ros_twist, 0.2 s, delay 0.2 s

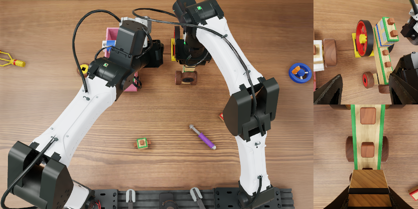R 412 -84 144, 0 0 -100, -4 -100 0, 31. L 419 31 230, 65 -39 -65, -17 -91 37, 50. Camera 20 23 905, 32 0 -95, -2 -100 -1

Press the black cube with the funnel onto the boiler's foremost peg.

right_twist: {linear: {x: -0.001, y: 0.001, z: -0.006}, angular: {x: 0.00, y: 0.00, z: 0.00}}
right_gripper: {position: 0.000}
left_twist: {linear: {x: 0.000, y: 0.000, z: 0.000}, angular: {x: 0.00, y: 0.00, z: 0.00}}
left_gripper: {position: 0.050}
